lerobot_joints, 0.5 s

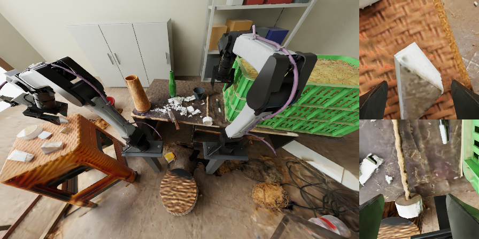R joints 9 82 85 -70 10 22, 288 -203 209, 40 -12 -91, -26 -97 1, 63. L joints 75 109 96 -46 -16 -24, 82 679 147, -14 56 -82, 97 24 -1, 63. Camera -248 -1 547, 65 5 -76, 4 -100 -3
{"right_j1.pos": 8.5, "right_j2.pos": 82.2, "right_j3.pos": 85.0, "right_j4.pos": -70.3, "right_j5.pos": 9.8, "right_j6.pos": 21.6, "right_grip.pos": 72, "left_j1.pos": 75.2, "left_j2.pos": 108.5, "left_j3.pos": 96.2, "left_j4.pos": -45.9, "left_j5.pos": -16.4, "left_j6.pos": -23.8, "left_grip.pos": 73}

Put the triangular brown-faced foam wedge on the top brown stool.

{"right_j1.pos": 8.5, "right_j2.pos": 82.2, "right_j3.pos": 85.0, "right_j4.pos": -70.3, "right_j5.pos": 9.8, "right_j6.pos": 21.6, "right_grip.pos": 73, "left_j1.pos": 75.1, "left_j2.pos": 109.5, "left_j3.pos": 109.6, "left_j4.pos": -56.5, "left_j5.pos": -16.6, "left_j6.pos": -23.8, "left_grip.pos": 73}
